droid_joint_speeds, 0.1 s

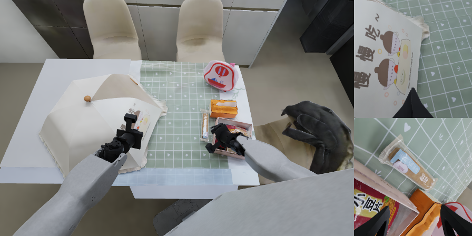R joints 33 -23 4 104 78 -8 32, 350 -320 119, 61 -5 -79, 79 16 60, 59. L joints 35 44 -76 -101 58 29 -15, 514 23 237, 48 -48 -73, -71 -71 0, 0. Torso joints -42. Base. Head -32 64. Camera 181 19 965, 37 -23 -90, -53 -85 0

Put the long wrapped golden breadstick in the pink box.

[-0.27, -0.34, 0.11, -0.15, -0.11, 0.52, 0.36, 0.33, 0.00, 0.00, 0.00, 0.00, 0.00, 0.00, 0.00, 1.00, 0.000, 0.000, 0.000, 0.00, 0.00, 0.00]
